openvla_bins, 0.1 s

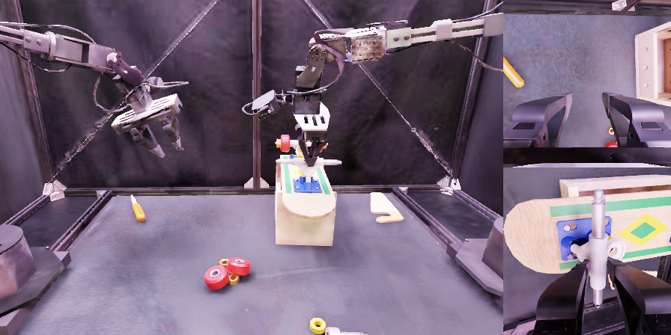R 117 -17 671, 0 85 53, 5 -53 85, 16. L -186 -40 735, 37 70 61, 93 -29 -23, 35. Camera 409, 0 -94 -34

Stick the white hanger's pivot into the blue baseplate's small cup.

128 130 128 128 128 128 0 128 128 128 128 128 128 153
